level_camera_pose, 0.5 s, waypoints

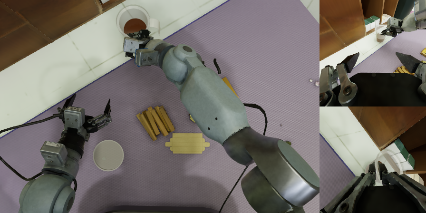R -112 773 309, -57 63 53, 15 -55 82, 9. L -196 649 76, 12 58 80, 99 0 -15, 101. Camera 879, 0 100 7, 100 0 0
R472693327443563553515445582009 L451662269512558580599500485101

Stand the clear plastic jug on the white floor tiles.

R472693327443563552515445582030 L451663268514558580599499484094
